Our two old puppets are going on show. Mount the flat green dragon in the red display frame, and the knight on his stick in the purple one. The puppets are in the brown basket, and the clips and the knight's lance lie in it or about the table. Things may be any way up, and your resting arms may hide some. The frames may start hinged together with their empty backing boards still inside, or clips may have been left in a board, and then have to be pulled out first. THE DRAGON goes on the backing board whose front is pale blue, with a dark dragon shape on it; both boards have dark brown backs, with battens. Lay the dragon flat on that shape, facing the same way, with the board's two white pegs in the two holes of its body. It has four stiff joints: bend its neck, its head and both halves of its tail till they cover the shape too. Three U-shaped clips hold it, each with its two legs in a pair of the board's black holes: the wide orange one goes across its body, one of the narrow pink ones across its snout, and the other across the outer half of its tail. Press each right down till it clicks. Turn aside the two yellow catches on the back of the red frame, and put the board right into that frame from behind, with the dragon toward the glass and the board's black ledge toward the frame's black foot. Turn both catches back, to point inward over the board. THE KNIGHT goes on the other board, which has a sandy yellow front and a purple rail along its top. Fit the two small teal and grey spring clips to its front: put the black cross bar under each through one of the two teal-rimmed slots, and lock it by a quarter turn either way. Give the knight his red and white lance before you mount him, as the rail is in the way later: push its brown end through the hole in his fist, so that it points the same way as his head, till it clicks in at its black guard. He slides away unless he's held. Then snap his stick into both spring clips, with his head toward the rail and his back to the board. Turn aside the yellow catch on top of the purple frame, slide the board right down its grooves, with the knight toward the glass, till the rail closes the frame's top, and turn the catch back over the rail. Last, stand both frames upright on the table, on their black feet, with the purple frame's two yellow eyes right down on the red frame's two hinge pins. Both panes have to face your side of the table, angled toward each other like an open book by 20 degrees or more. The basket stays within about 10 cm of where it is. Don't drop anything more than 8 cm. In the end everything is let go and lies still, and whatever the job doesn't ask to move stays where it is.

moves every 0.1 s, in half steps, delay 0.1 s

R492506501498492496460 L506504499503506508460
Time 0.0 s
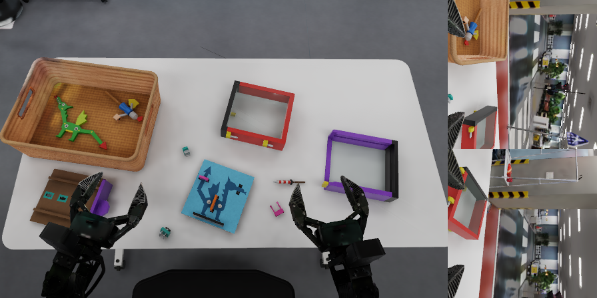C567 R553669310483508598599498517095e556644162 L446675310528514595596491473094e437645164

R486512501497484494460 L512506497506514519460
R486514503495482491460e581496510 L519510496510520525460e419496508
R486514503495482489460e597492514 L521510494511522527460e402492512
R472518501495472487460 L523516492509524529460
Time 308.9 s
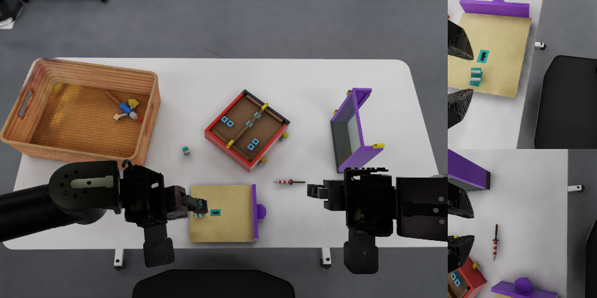C567 R558681301499594534400500497025e624588237 L485705290535594505408535485042e386621255

L504518500498500504500
L502512498
L502512500
L502516502
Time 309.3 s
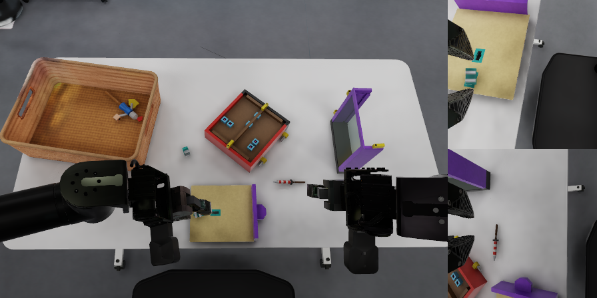C567 R558681301499594534400500497025e624588237 L486708290533594503407533484042e388622256

L504518500
L502512500
L500508500498498500460
L500504500498498500460
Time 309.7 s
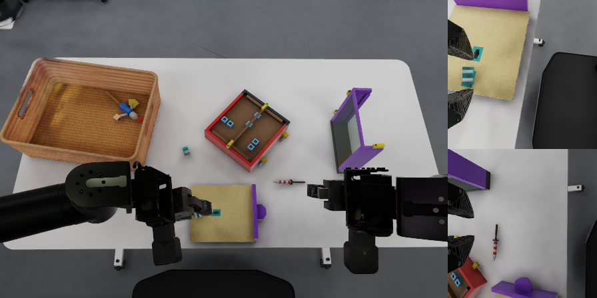C567 R558681301499594534400500497025e624588237 L487711290533594503407533484037e389623257

L500502500498500500468
L498502500500500500476
L498502500500500502476
L498502498500500502476
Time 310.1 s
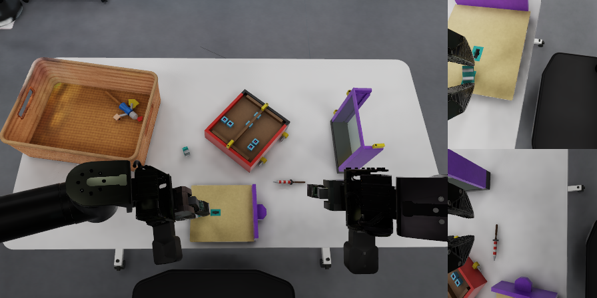C567 R558681301499594534400500497025e624588237 L487711290533594503407533484025e390624257

hold
hold
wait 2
L498492498
L496484496496502502490
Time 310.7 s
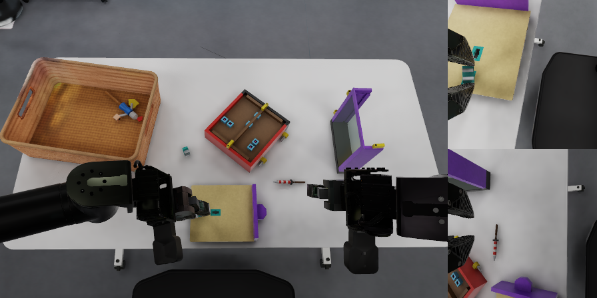C567 R558681301499594534400500497025e624588237 L487711290532595503407532484025e390623257

L500484502487506507490
L503488512483510512490
L506490521480512514490
L504492521478514516490
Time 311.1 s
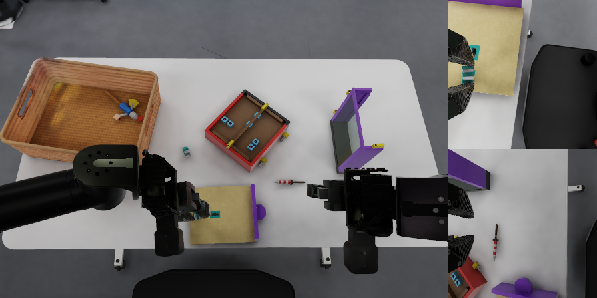C567 R558681301499594534400500497025e624588237 L486709288526596490404524486025e395623262

L502494520476514516490
L504494519476514516490
L502494518476514518490
L504494519476512516490
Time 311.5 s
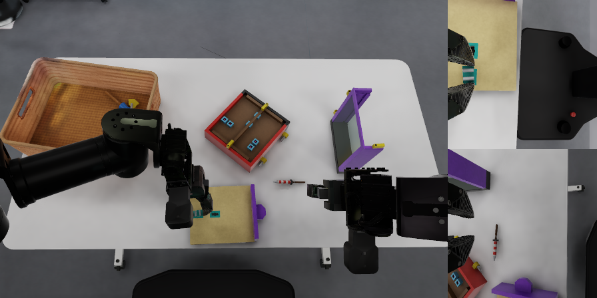C567 R558681301499594534400500497025e624588237 L486708290512595470401510494025e408622273

L502496518481510512490
L500498516485508511490
L501498510493504505490
L503498506
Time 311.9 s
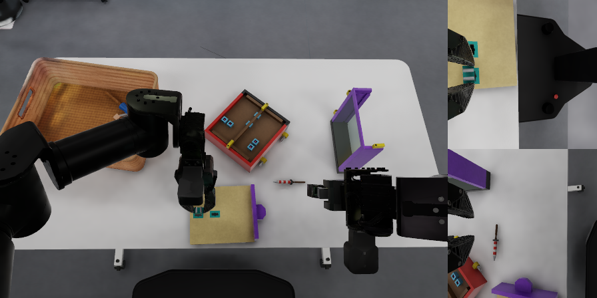C567 R558681301499594534400500497025e624588237 L486708292501590457400501500025e422622278

L502496504
L504496504
L504496504
L504496502
L504498502
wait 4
L498502496500498502490
L497506492500496502490
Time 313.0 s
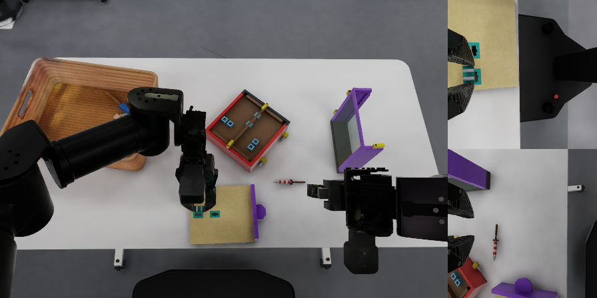C567 R558681301499594534400500497025e624588237 L486708292501590457400501500025e423622279

L495506491
L495508489500496500490
L495510487500496502490
L495508487
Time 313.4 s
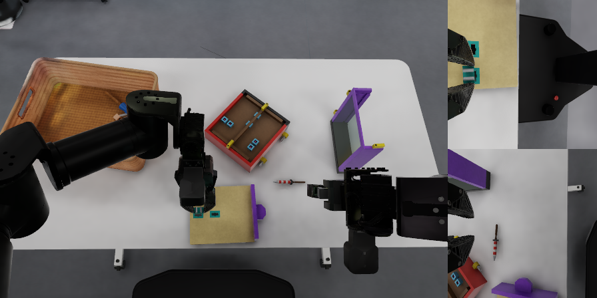C567 R558681301499594534400500497025e624588237 L486708291501591457400500497025e421622278

L497504492
L496502496e498492504
L498502496e500492504
hold
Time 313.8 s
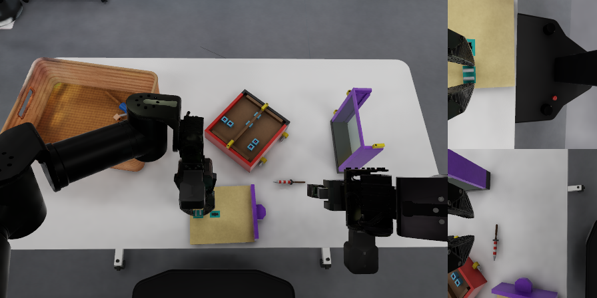C567 R558681301499594534400500497025e624588237 L486709290501590457400500497025e420622278

hold
hold
hold
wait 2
L500502500
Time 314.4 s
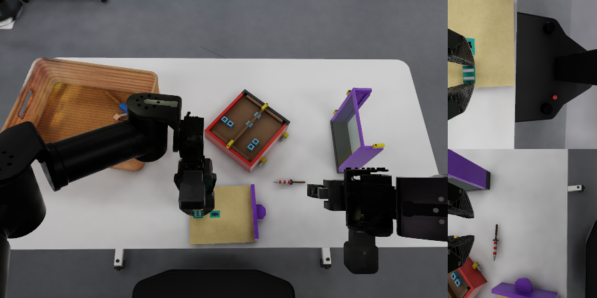C567 R558681301499594534400500497025e624588237 L485709290501590457400499497025e420621278

L498506500
L498510500
L498512500
L498508498
L498504498
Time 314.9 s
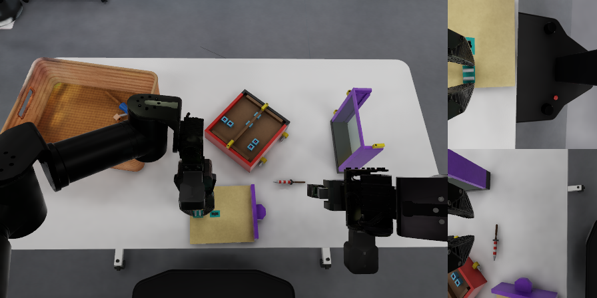C567 R558681301499594534400500497025e624588237 L485711290501590457400499497025e421622278

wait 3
L500508500
L500514500
L500510498
L500506498
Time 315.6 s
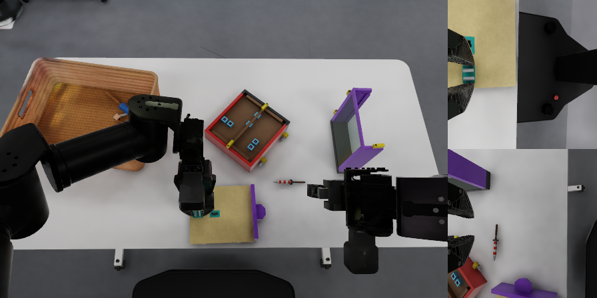C567 R558681301499594534400500497025e624588237 L485712290501590457400499497025e421622278

L500506498
L500506498
L500506498
L500506498
L500506498
L500506498
L500506498
L500506498
L500506498
L500506498
L500506498
L500506498
L500506498500486500490
L500506498500474500490
L498506498500466500490
L498506498500462500490
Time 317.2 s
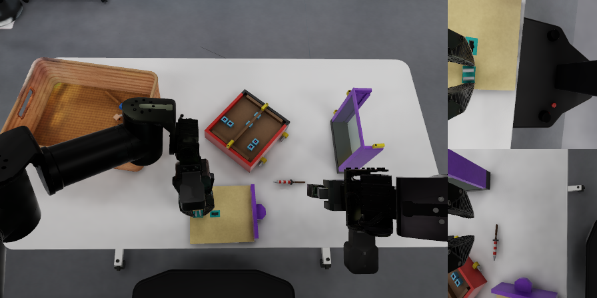C567 R558681301499594534400500497025e624588237 L486712290506590458401500485025e417623276

L498506496500460500490
L498506496500462500490
L498506496500462500490
L498506496498462502490
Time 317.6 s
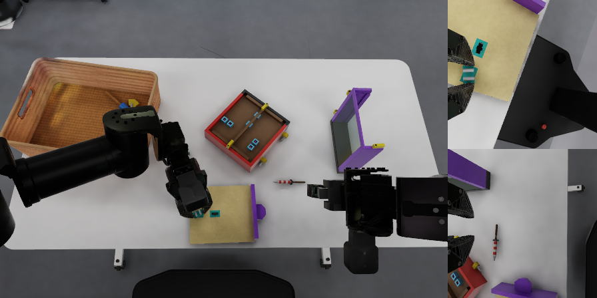C567 R558681301499594534400500497025e624588237 L486712290518590461409500458025e407623272

L498506496498462502490
L498506496500462500490
L498506496500462500490e465516464
L496506496500462500490e469518465
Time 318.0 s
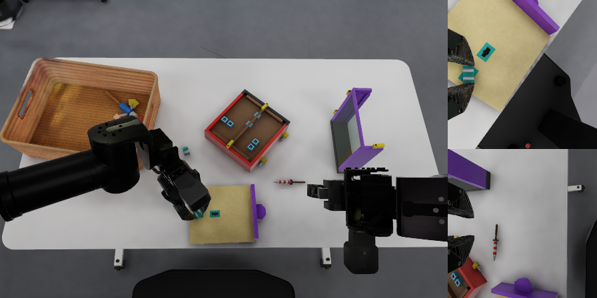C567 R558681301499594534400500497025e624588237 L486712291528590467424500435025e400624267

L498506496500462500490
L498506496500462502490
L498506496500462502490
L496506496500462500490
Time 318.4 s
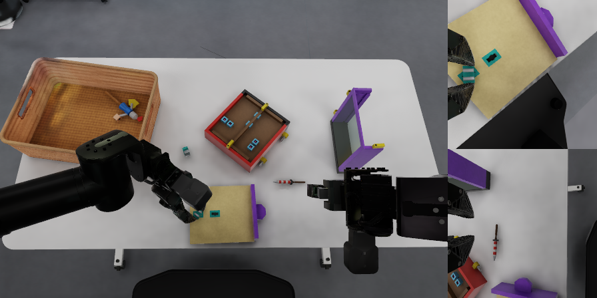C567 R558681301499594534400500497025e624588237 L486712291536590476445500417025e395626261

L496506496498462500490
L496506496498462500490
L498506496500462502490
L496506496500462502490
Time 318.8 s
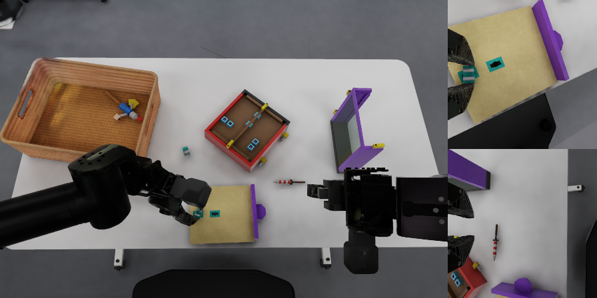C567 R558681301499594534400500497025e624588237 L486712291542590487469500405025e392628255

L497506494498462500490
L497506494498462500490
L497506494498466502490
L497506494498472502490e511536469
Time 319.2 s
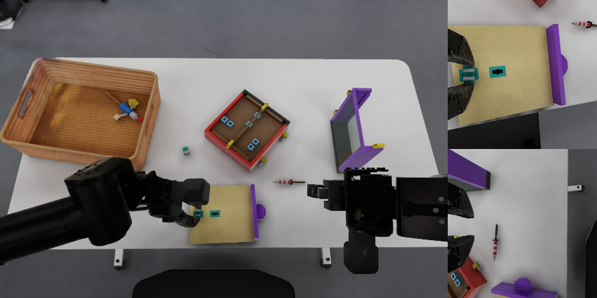C567 R558681301499594534400500497025e624588237 L486712291544590499496500400025e392633250

L497506494498484500490e506524477
L499506494
L497506494
L497506494
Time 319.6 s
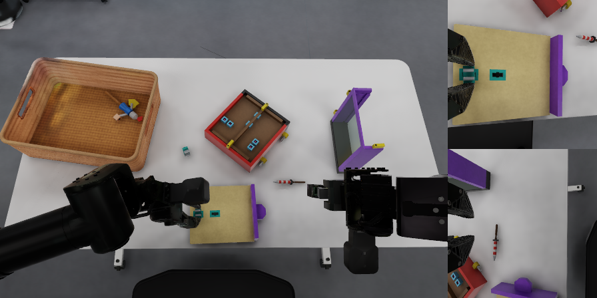C567 R558681301499594534400500497025e624588237 L486712292544590503506500400025e393636247

L497506494
L497506494
L497506494
L497506494
L497506494
L497506494
L497506494
L497506494
L497506494
L498504496
L498500498500500498490
L498502498500500498514
L496502498500500500511
L498502498500500502509
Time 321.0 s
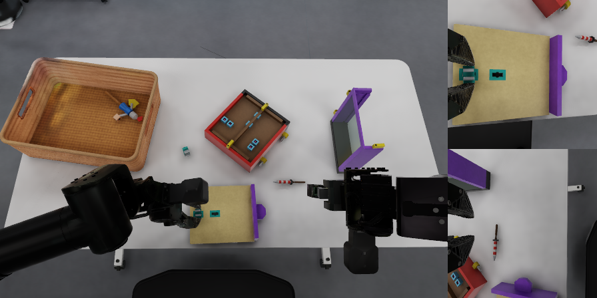C567 R558681301499594534400500497025e624588237 L486712291545589503506500400028e392636246

hold
hold
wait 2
L492472501
L484446502
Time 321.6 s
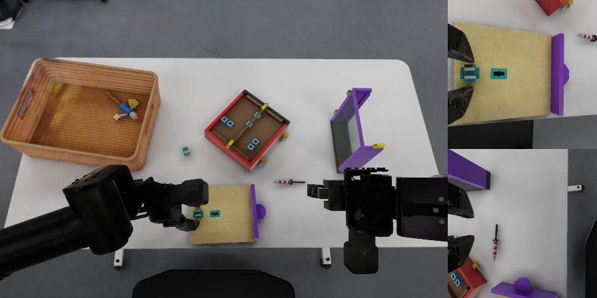C567 R558681301499594534400500497025e624588237 L486712291544590503506500400034e392636247

L482452518507512511500
L487474529512522519500
L495490532514526523500
L495500532514526523500
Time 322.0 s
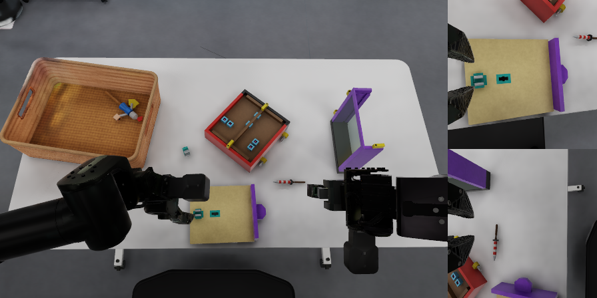C567 R558681301499594534400500497025e624588237 L483704295536593504495506400034e392630254

L493504531514528523500
L491504533515528526500
L493504533515526526500
L495504532514526523500
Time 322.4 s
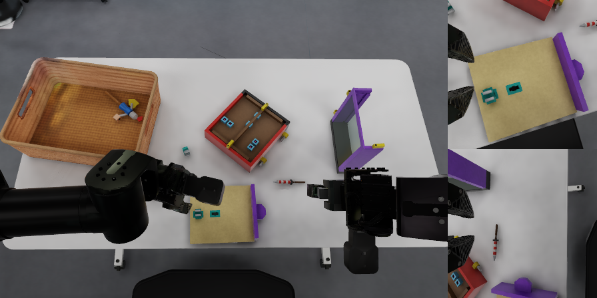C567 R558681301499594534400500497025e624588237 L482704301521597509474514404034e398623265

L493504533514526523500
L490502535514526525500
L491502533514526525500
L492502535515526526500
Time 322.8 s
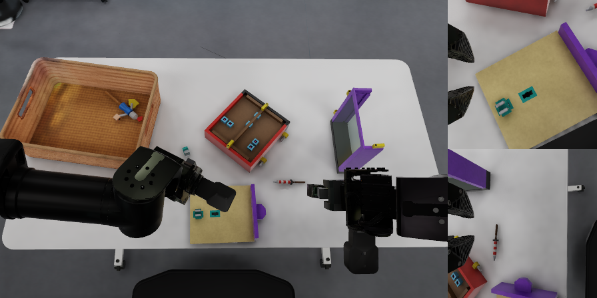C567 R558681301499594534400500497025e624588237 L481705308507599516454517413034e405616274

L490504535515526526500
L492504535514528525500
L490502535514526525500
L490500535515526526500
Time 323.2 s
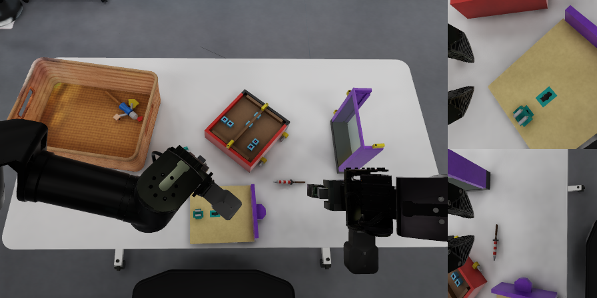C567 R558681301499594534400500497025e624588237 L480705315493596526435516425034e414609281

L491502533514526525500
L490504535514526525500
L490502535514524523500
L491502529512520521500e525492509
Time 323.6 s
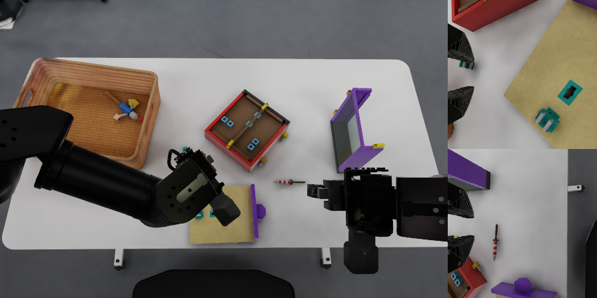C567 R558681301499594534400500497025e624588237 L479705322484591538420511441034e422604285

L492500523511516515500e516498504
L492502517507512513500
L494502516505512513500
L498500518507512511500
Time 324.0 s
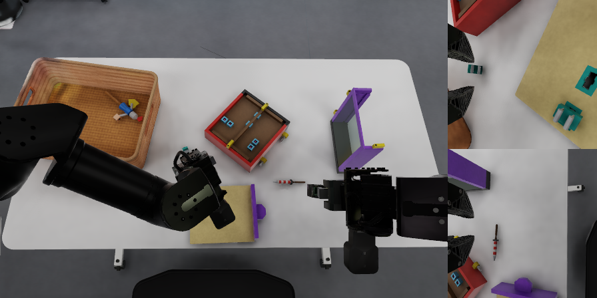C567 R558681301499594534400500497025e624588237 L478705326479586546413505451034e426602286

L494500516507512511500
L494502516507512513500e504508498
L495500512505506509500e496514498
L494504501
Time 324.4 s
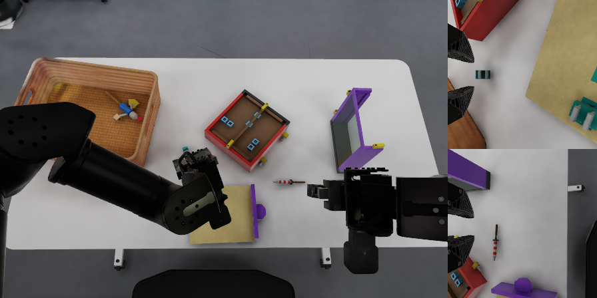C567 R558681301499594534400500497025e624588237 L478705329477582553409501459034e428602287

hold
hold
hold
L493518511498498500495
L490530521500498500495
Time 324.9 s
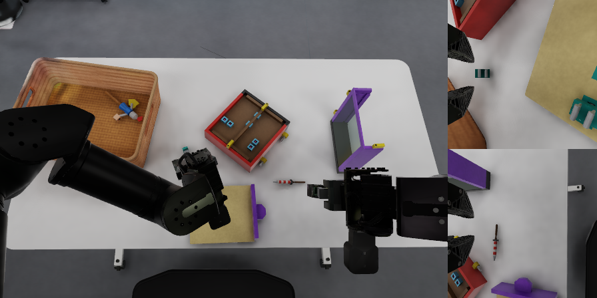C567 R558681301499594534400500497025e624588237 L478706330477582552409500459034e428603286

L488532521500496500500
L493518509
L497514508e493522493
L499516510e491526491
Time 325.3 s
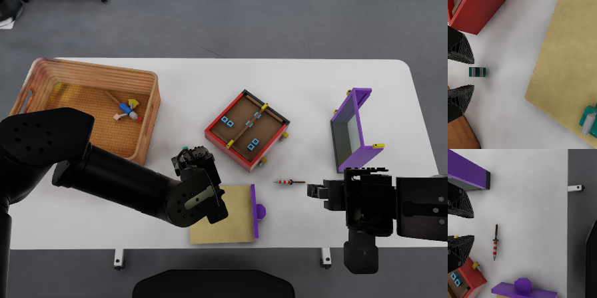C567 R558681301499594534400500497025e624588237 L476710333476582552410500457031e428606286

L491520507
L495514508
L497508506
L498510504500498500500
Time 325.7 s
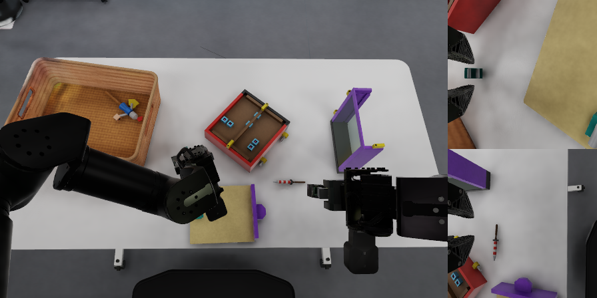C567 R558681301499594534400500497025e624588237 L475713335476582552410500457031e427610285

L497512506
L497514506e495522491
L497510506e491520491
L496508500498498500470
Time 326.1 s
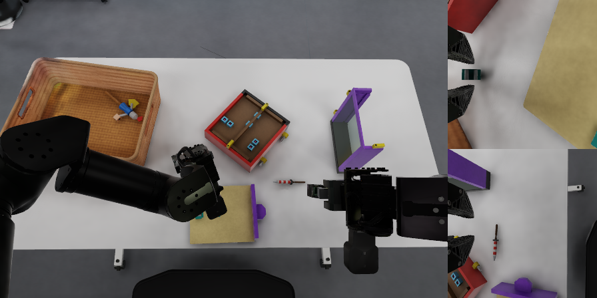C567 R558681301499594534400500497025e624588237 L475715336475582552410500457031e427611284

L500500500500500500470
L500500500500500500479
L498500500500500500486
L498500498500500500486
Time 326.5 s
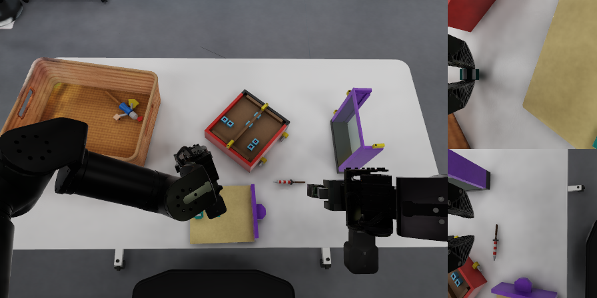C567 R558681301499594534400500497025e624588237 L474715337475582552410501456015e426612283

L500500498500500500486
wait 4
L502472498498498500490
L503442494498496498490
L511436487495486485490
L517450470488478479490
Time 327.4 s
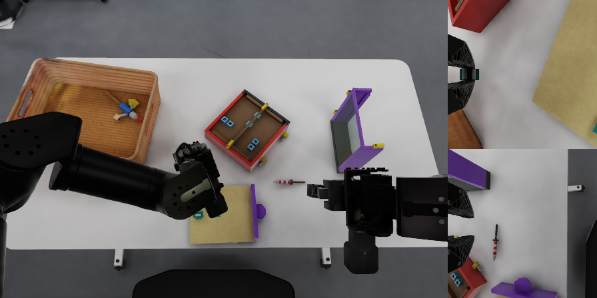C567 R558681301499594534400500497025e624588237 L475709335475583550411501453015e424609284

L522462462486476475490
L524468464486474475490
L520480458485472474490
L524486458486474475490e476528483
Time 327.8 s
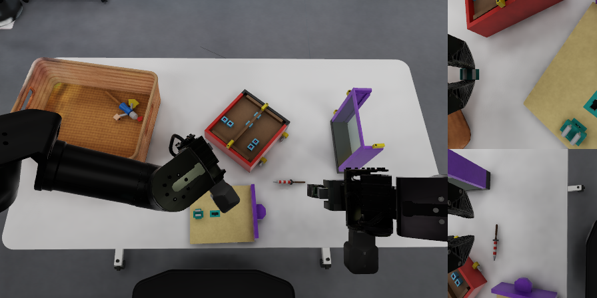C567 R558681301499594534400500497025e624588237 L478702327482591537423510437015e418609283

L522496458486474475490
L522500458485474474490
L520500460485474474490
L522500462486474475490
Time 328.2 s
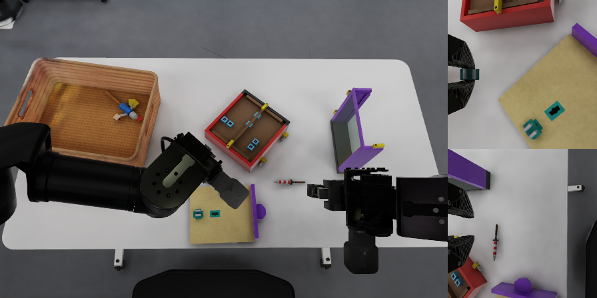C567 R558681301499594534400500497025e624588237 L482700319493597525438515423015e414614279

L520500460485474474490
L522500458485474474490
L520500462486472475490
L522500460486474475490
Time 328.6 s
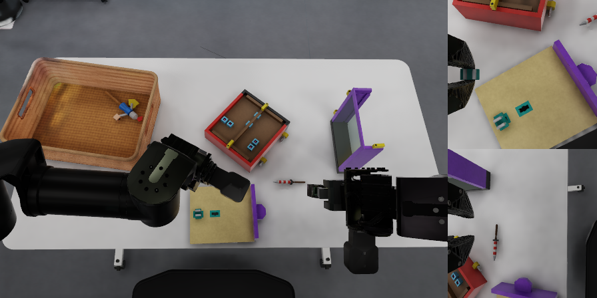C567 R558681301499594534400500497025e624588237 L487700311507599514457516411015e410621274

L520500460484474476490
L520502460484474476490
L520508460486472475490
L520514460485472474490
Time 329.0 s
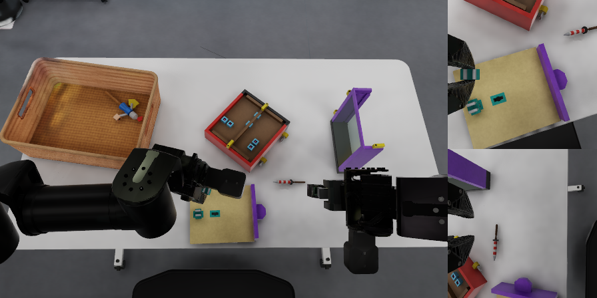C567 R558681301499594534400500497025e624588237 L491701303522597507478512403015e407630267

L511510473489484485490
L508512483493488489490
L510514483493486487490
L508518477491486487490
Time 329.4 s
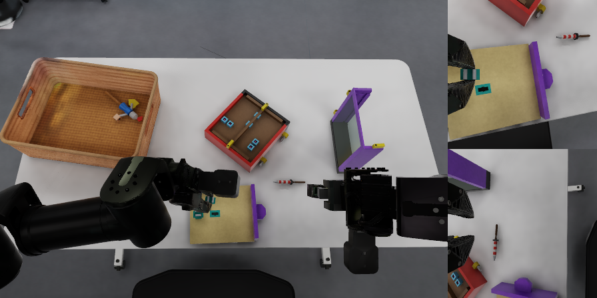C567 R558681301499594534400500497025e624588237 L494703297533594503491507401015e406638259

L506512482493488489490
L505510486495490491490e502526464
L505508490497492492490e501524468
L509510487497492492490
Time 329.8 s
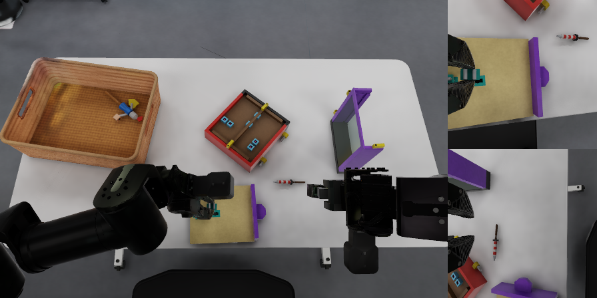C567 R558681301499594534400500497025e624588237 L495706294539592502499503400015e405643251

L507508491497492494490
L507508489495494493490
L503506494496496496490
hold
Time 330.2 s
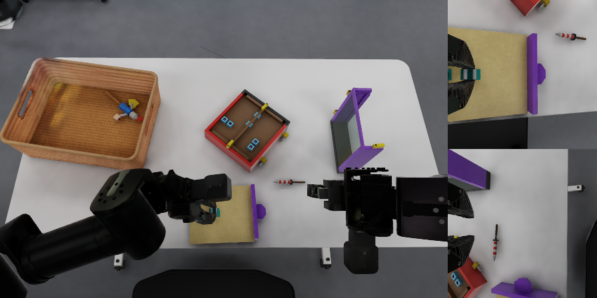C567 R558681301499594534400500497025e624588237 L496707292543590501504500400015e405646247

hold
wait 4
L502506502502498504490
L504512502501498510490
L504508500501500508490
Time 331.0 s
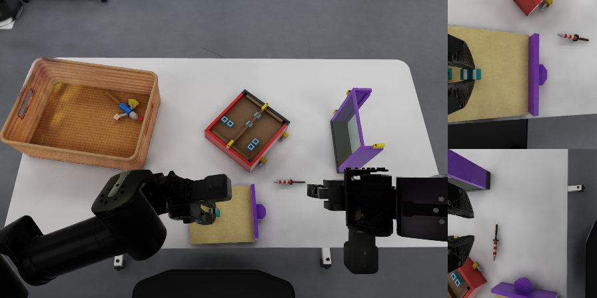C567 R558681301499594534400500497025e624588237 L496709292541591502505500400015e406647247

hold
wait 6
L500504500
L500508500
L500510500
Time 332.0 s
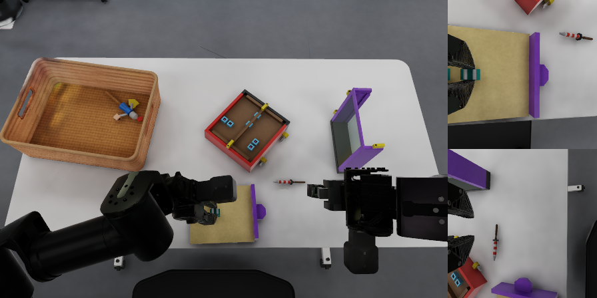C567 R558681301499594534400500497025e624588237 L497710292539592503505500400015e408647249

L500512498
L500508500
hold
hold
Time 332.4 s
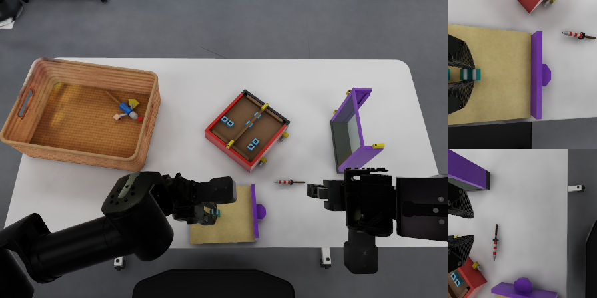C567 R558681301499594534400500497025e624588237 L496711292539592502505500400015e408647248

hold
L502506500
L500512500
L500512498
L500504498
